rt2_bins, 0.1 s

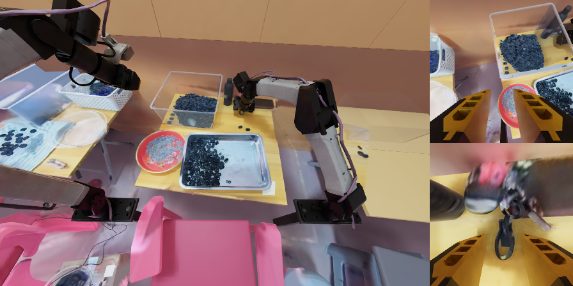R 518 -146 12, 45 -2 -90, -15 -99 -5, 50. L 357 297 272, 57 -16 -81, -28 -96 0, 35. Camera -81 4 558, 56 0 -83, 1 -100 0

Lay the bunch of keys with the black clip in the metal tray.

0 129 129 131 128 126 128 118 128 128 128 128 128 128 161
